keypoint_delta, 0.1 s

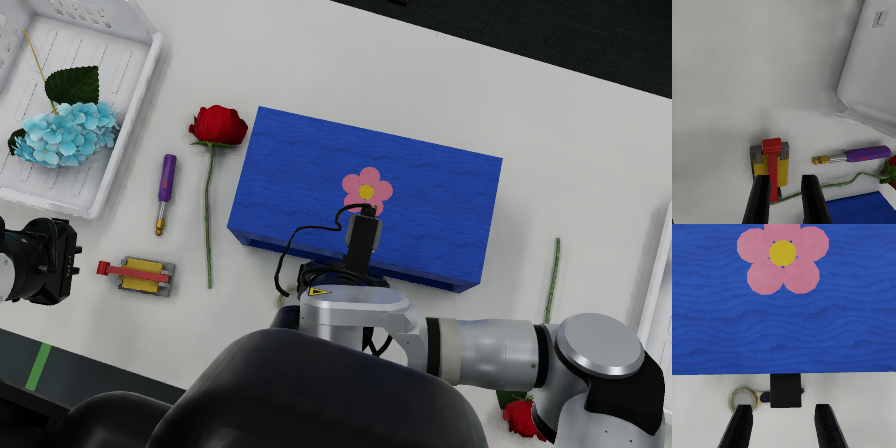R 15 902 103, 9 91 41, 97 1 -23, 46. L -401 962 134, 17 97 19, 14 -21 97, 24. Camera 1071, 0 98 19, 100 0 0

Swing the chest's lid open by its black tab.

R502514505504500499495500501 L500500500501499504499501495
